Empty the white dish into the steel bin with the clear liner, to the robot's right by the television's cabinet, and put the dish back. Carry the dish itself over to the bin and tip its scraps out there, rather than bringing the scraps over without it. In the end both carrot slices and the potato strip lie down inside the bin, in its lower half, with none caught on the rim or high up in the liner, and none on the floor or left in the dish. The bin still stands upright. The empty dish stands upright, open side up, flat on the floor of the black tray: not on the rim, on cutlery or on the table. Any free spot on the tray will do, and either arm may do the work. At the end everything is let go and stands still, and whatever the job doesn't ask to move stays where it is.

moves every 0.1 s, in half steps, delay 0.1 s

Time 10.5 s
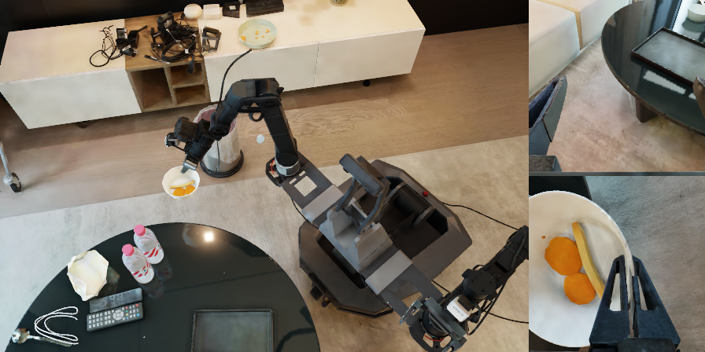C558 R431781440445582485515527595004 L589753294422517440439495579100

R469508640514530501497
R467508641517530501497
R469510640518528499498
R469512643518528499498
R471514637518528499497
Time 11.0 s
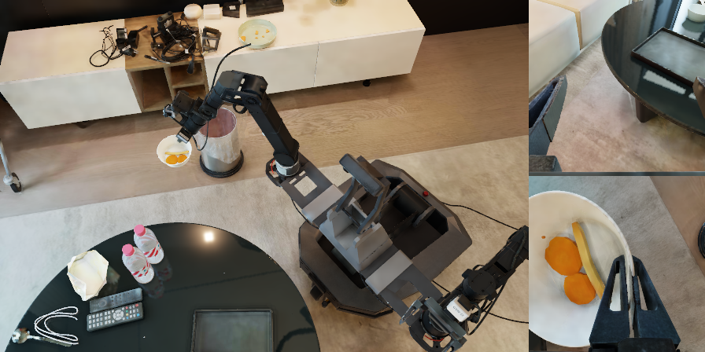C558 R424782470444582507535516592004 L589753294422517440439495579100

R472516632517528498497
R476516617512524497498
R477514609511520499498
R482514592508518499497
R485514582504516498497
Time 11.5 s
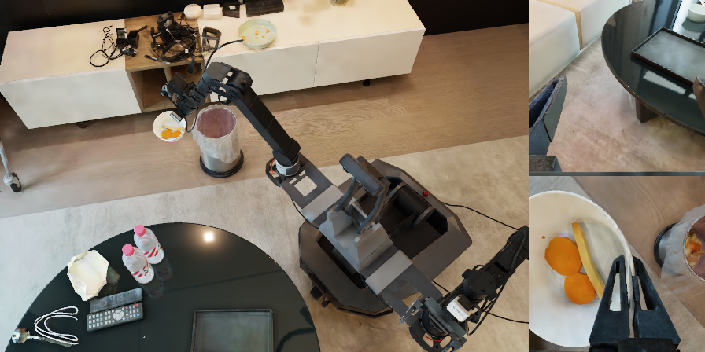C558 R418784501448580529554505584004 L589753294422517440439495579100

R487512566501512498498
R489510557503510500498
R492508537503508500498
R496506525
R497506513
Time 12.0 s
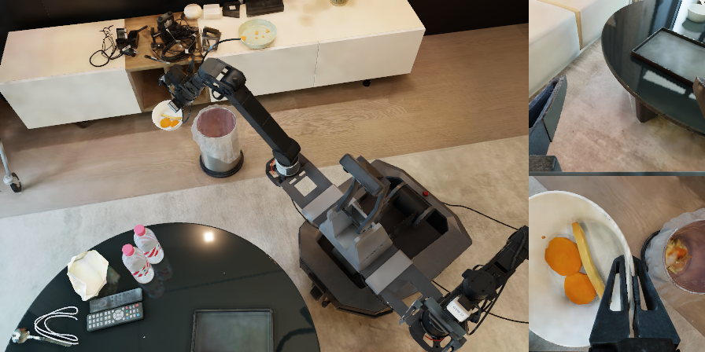C558 R416786512451580533560503580004 L589753294422517440439495579100

R498504509
R499504504
R499504502
R499502504
R499504502
R500504503
R500504503
R500504503
R500504503
R500504503
R500504503
R500504503
R507508513502500497498
R513510523505500494498
R531520549511500486498
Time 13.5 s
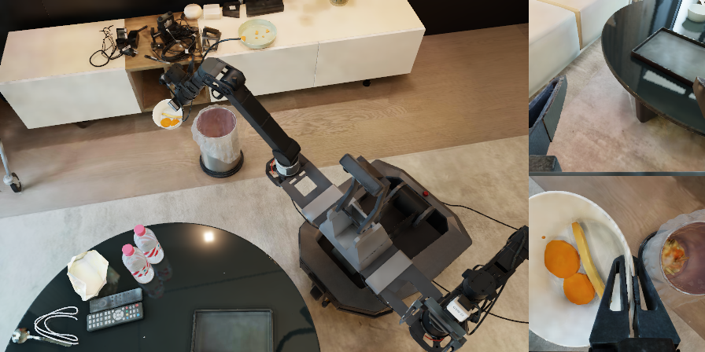C558 R417786514451580534559502580004 L589753294422517440439495579100

R542526567517500481498
R558540589521502476498
R565548603525500474498
R569552611525500474498
R571556607525500474498
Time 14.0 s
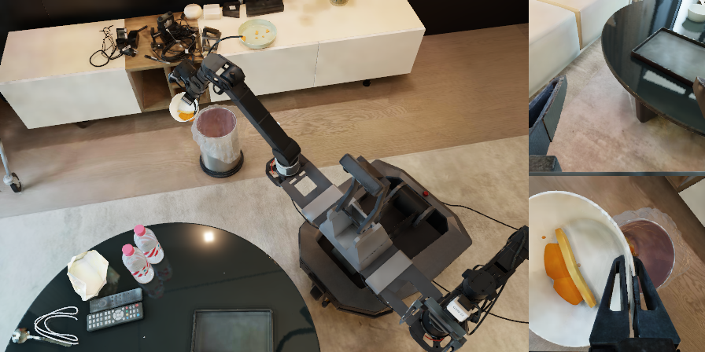C558 R431794535467581550554473580004 L589753294422517440439495579100

R570558606526500472498
R569560603527500471498
R566562601529498469498
R564562597531498469498
R554558581534498466498
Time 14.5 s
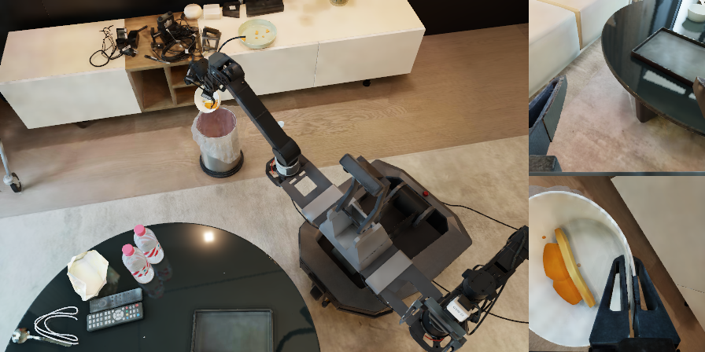C558 R446805559484572567541443571004 L589753294422517440439495579100

R545554567535498464498
R519536535534496466498
R503522512533496467498
R481508485530494467498
R470500470529494469498
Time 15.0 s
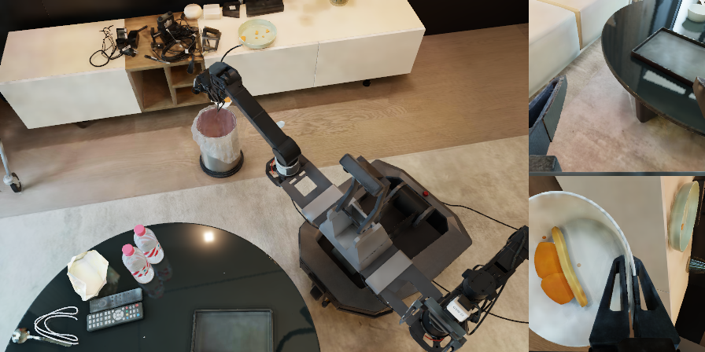C558 R453812571502550587517415549004 L589753294422517440439495579100

R469500461529494469498
R471500463529494469498
R474510462529496469498
R474512462527496471498
R476516462523494473498
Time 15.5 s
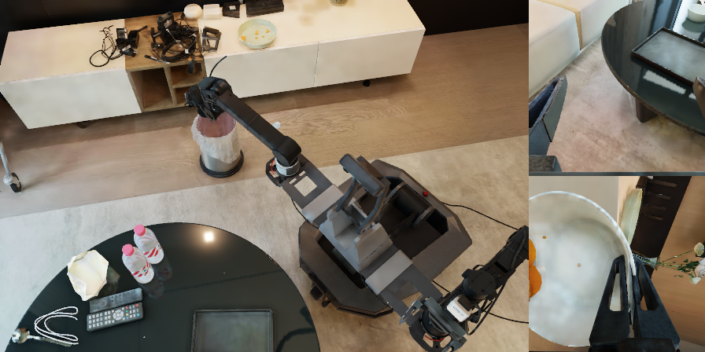C558 R445809563509521597487403522004 L589753294422517440439495579100

R481516465522496474498
R486516472520498480498
R488518476515496484498
R491512486510498490498
R493508490508500496498
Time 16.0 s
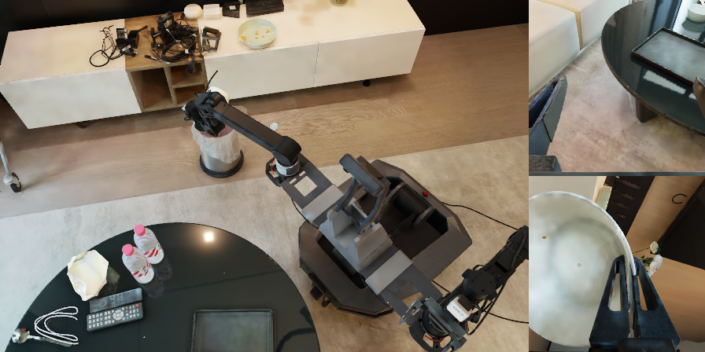C558 R442811557508505600470405508004 L589753294422517440439495579100

R496504492502500501498
R496500492495500506498
R498494493483504515498
R494486491476506522498
R491472488470508530498
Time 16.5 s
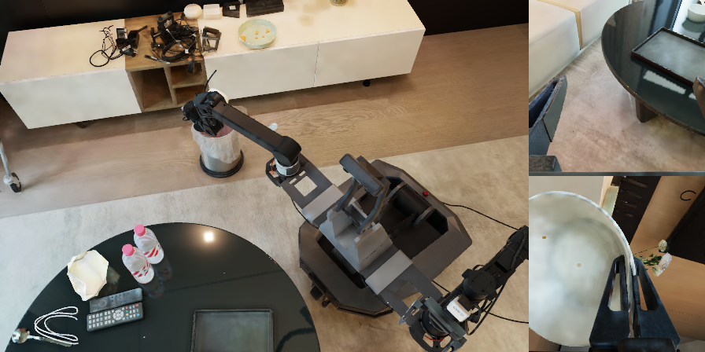C558 R442811556510514598480403516004 L589753294422517440439495579100

R491468486463510535498
R489462479456512542498
R489458474448514548498
R482452471447514553498
R481450468449516554498
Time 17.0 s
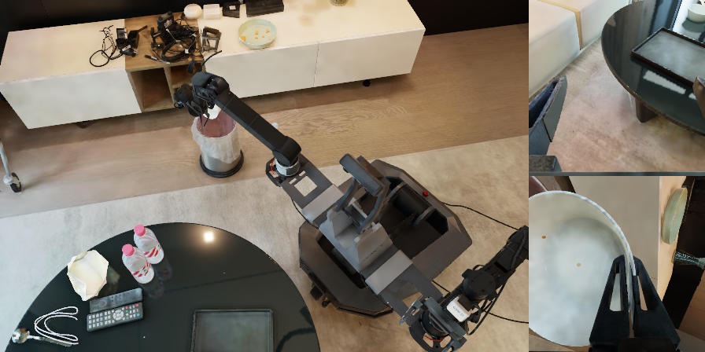C558 R439807550506554584516417553004 L589753294422517440439495579100

R479456461447516553498
R479460459447516553498
R475460453447516556498
R476462449449516554498
R477468447452514549498
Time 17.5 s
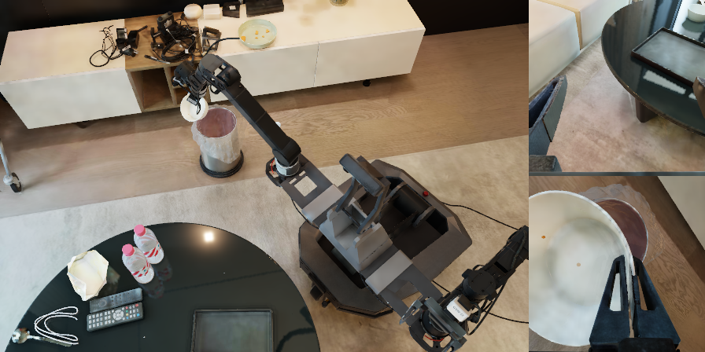C558 R433799537478585548555470578004 L589753294422517440439495579100

R479474449456512544498
R484484455464510533498
R488490463471508525498
R491494476481504518498
R497496485489504511498
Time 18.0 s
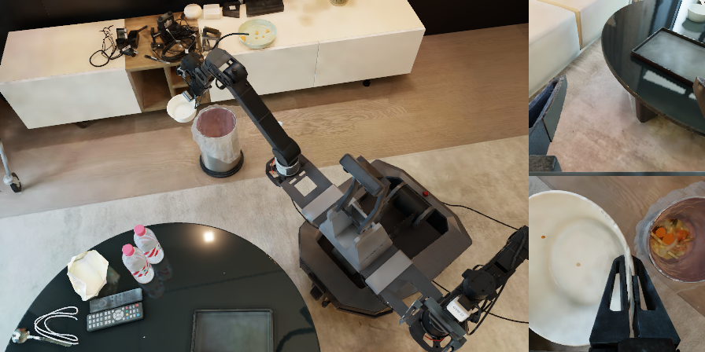C558 R427793526452585521564517575004 L589753294422517440439495579100

R500500493496504505498
hold
hold
hold
hold
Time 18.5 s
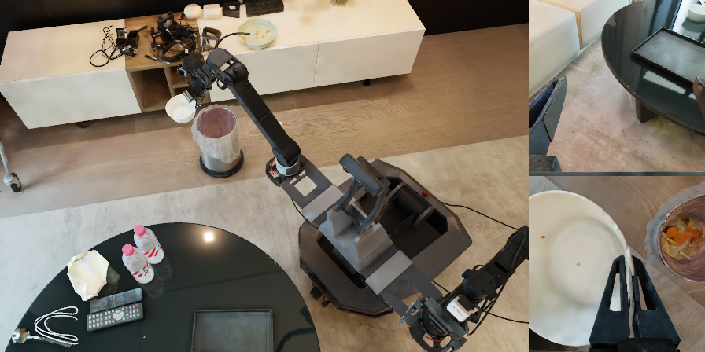C558 R427793524449584519564522573004 L589753294422517440439495579100

R497498488500496500498
R497494478500494500498
R494486448500488500498
R493480424499484502498
R494472392497476500498
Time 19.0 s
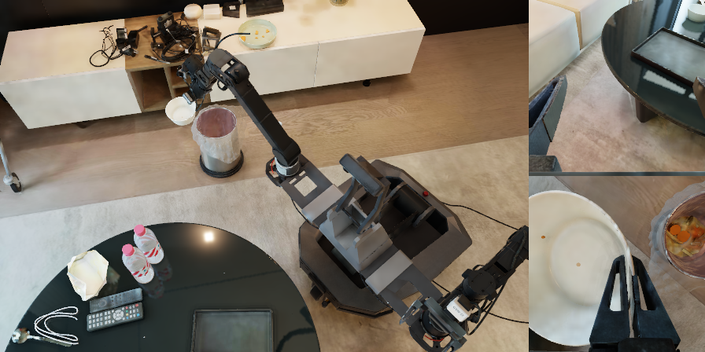C558 R427791518449584517561522576004 L589753294422517440439495579100

R498470375497472500498
R501472360496470502498
R505474358496468502498
R511478357496468502498
R511480357496468502498
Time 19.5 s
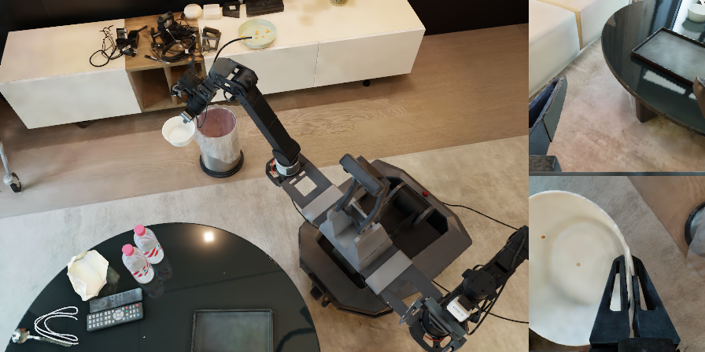C558 R427785488446584503542525587004 L589753294422517440439495579100

R517484357496468502498
R517484357496468502498
R520488359496468502498
R520490359497466500498
R523492359498468499498
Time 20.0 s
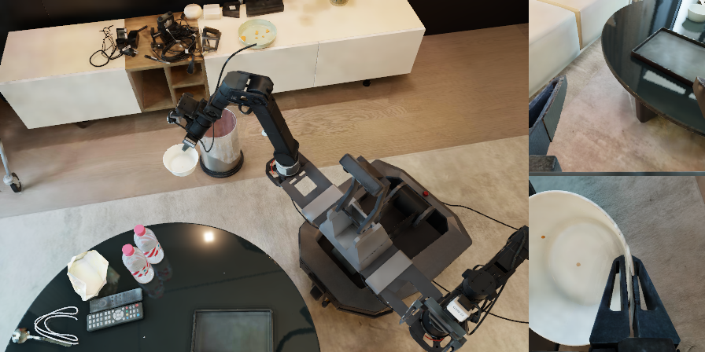C558 R431781453446583485517529594004 L589753294422517440439495579100

R523492359500468500498
R525494358500466500498
R525496358499466502498
R525498358499466502498
R527500359500466500498
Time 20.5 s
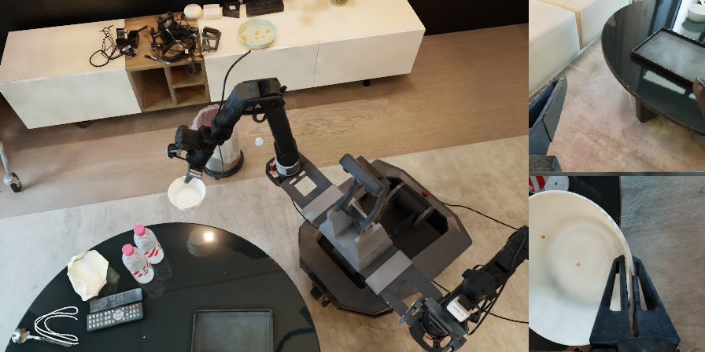C558 R438780416453583470490529595004 L589753294422517440439495579100

R527502359500466500498
R524502357500466500498
R528510358500466497498
R528512358500468497498
R528514358501468498498
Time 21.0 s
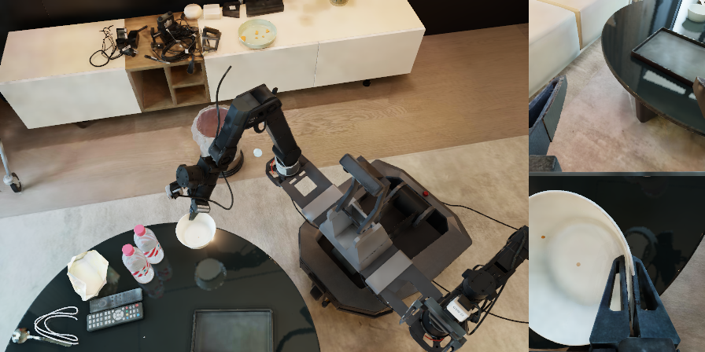C558 R443780385461582459467529590004 L589753294422517440439495579100

R528516358500468500498
R528520358500468500498
R530524359501468498498
R530528359500468500498
R529532361500468500498
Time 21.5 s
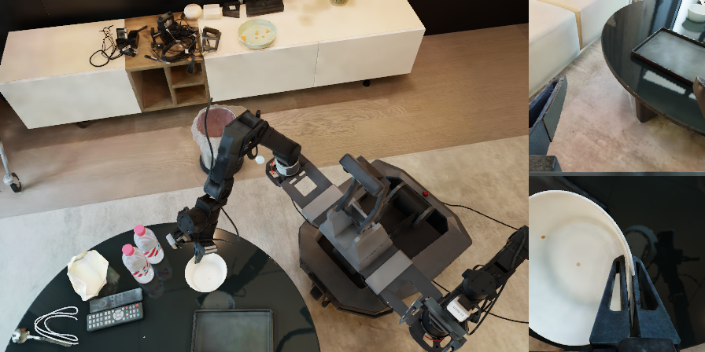C558 R451784348475582449442530576004 L589753294422517440439495579100

R530542365501470498498
R529548366500470500498
R532566373500472500498
R530582382501474498498
R522594419501480498498
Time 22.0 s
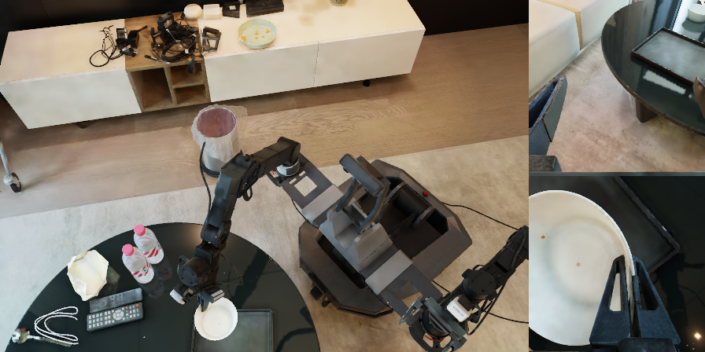C558 R456793320486582445427529562004 L589753294422517440439495579100

R513598450501488498498
R507582480
R503560490
R502540497
R503530500
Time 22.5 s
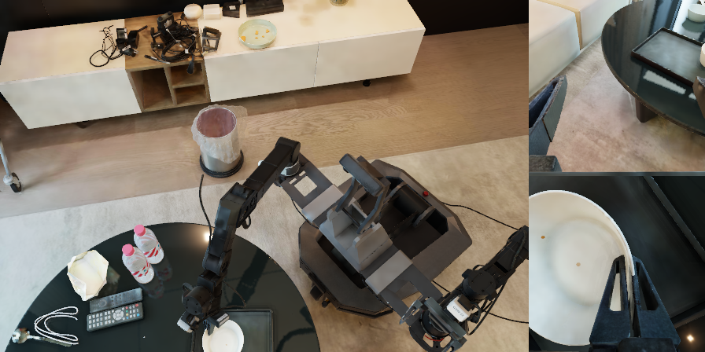C558 R458812311490583445423529557004 L589753294422517440439495579100

R504522501
R504516501
R504512501
R504508501
R503506500
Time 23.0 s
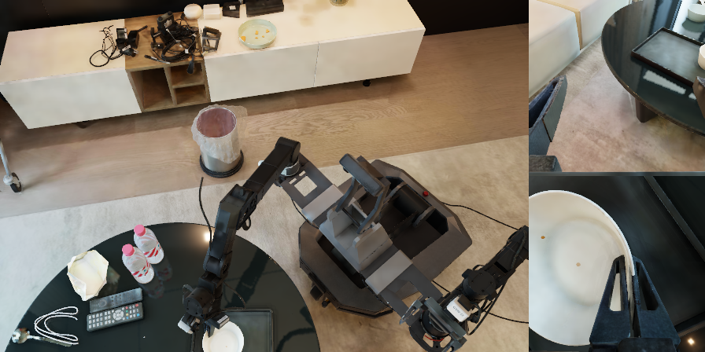C558 R458814310490582444423529557003 L589753294422517440439495579100

R503508500
R504508501
R505510504
R503508502
R503508502
R503508502
R504506501
R504506501
R504506501
R502508501
R502506501500500500526
R503506502500500500526
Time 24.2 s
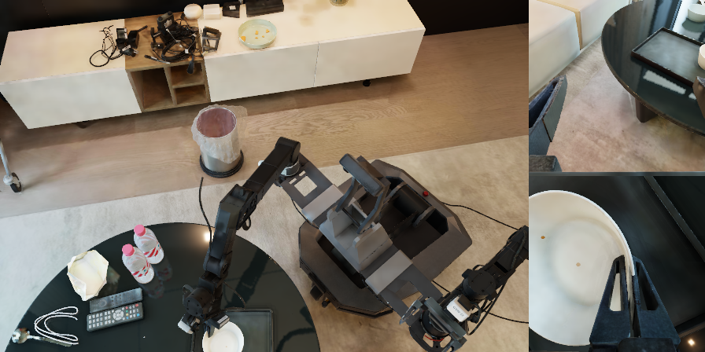C558 R458814310490582444423529556010 L589753294422517440439495579100

R505500504503500500517
R504492505
R504468508
R503448510
R503422515
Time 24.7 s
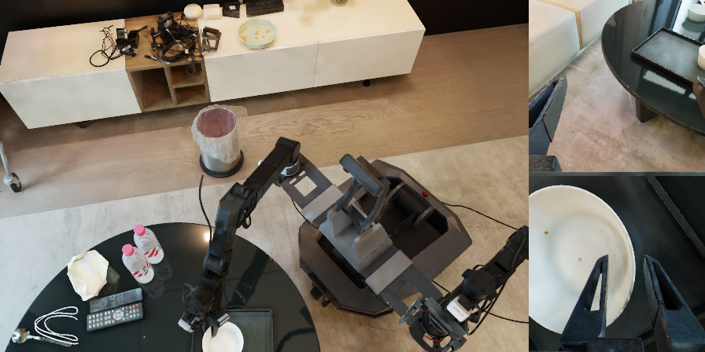C558 R459811311490583444423529557027 L589753294422517440439495579100

R506414522
R506414522
R507420520
R507438518
R508452516
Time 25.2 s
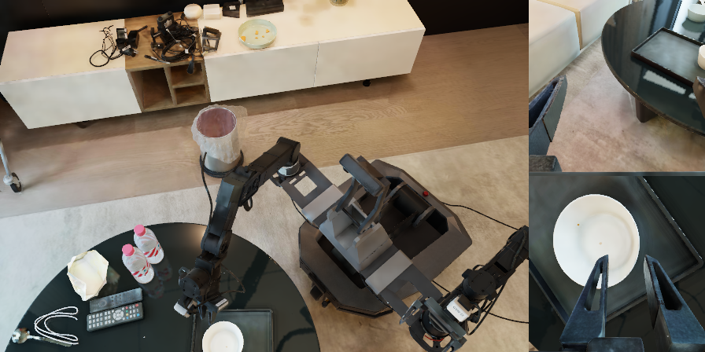C558 R459791316490582444423529557027 L589753294422517440439495579100

R506470509
R505480506
R505494504
R504498501
R503502500
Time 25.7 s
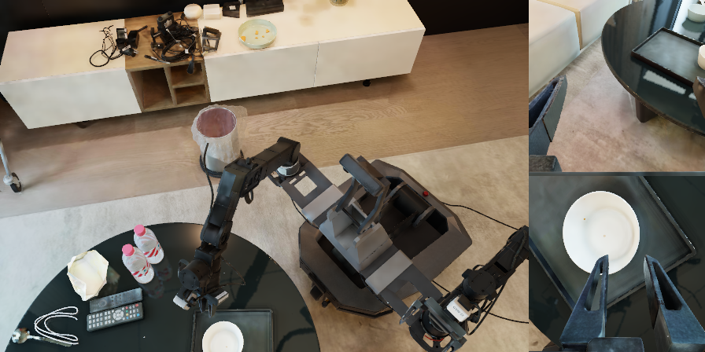C558 R460785318490583444423529557027 L589753294422517440439495579100

R503502500
R504504501
R503504500
R503502500
hold
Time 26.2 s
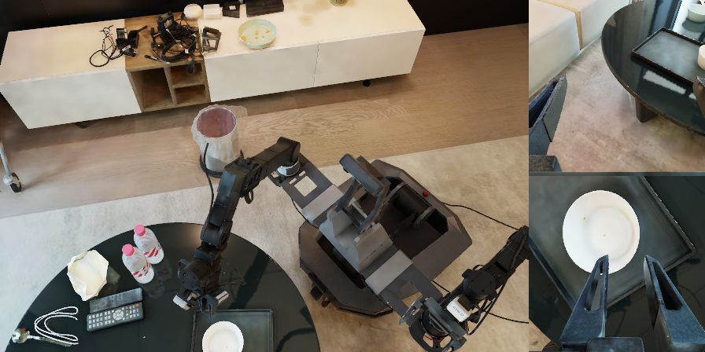C558 R460785319490583445423529557027 L589753294422517440439495579100

R503502500
R503504500
R503502500
R503502500
R503502500
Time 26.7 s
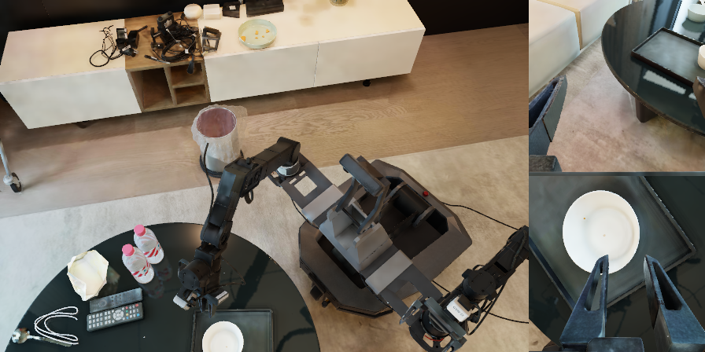C558 R460785319490583445423529557027 L589753294422517440439495579100

hold
R503502500
hold
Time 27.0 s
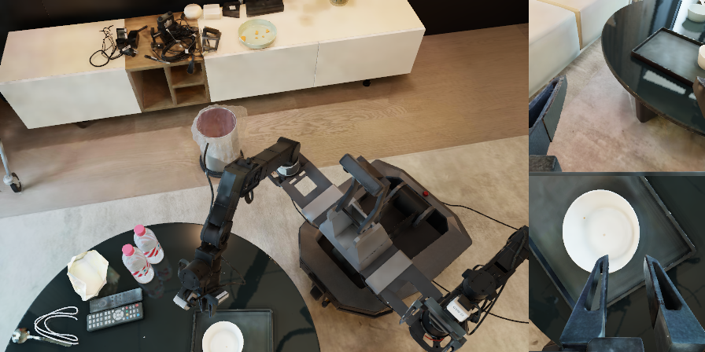C558 R460785319490583445423529557027 L589753294422517440439495579100

done
